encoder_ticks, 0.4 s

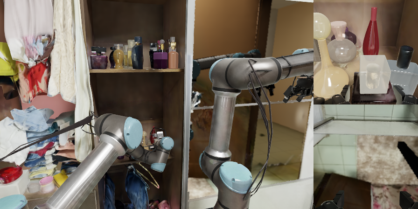R joints 0 -86 77 -81 -61 -91, 265 -899 417, 48 0 -88, -2 100 -1, 88. L joints -136 -152 -71 4 128 -207, 645 -225 37, 87 -1 -50, 0 -100 1, 72. Camera -554 53 634, 95 -22 -22, -23 -97 0
2050,1064,2928,1123,1353,1016,88,506,313,1240,2098,3506,-305,72

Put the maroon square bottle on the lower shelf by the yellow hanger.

2050,1064,2928,1123,1353,1016,88,507,315,1240,2090,3504,-306,14
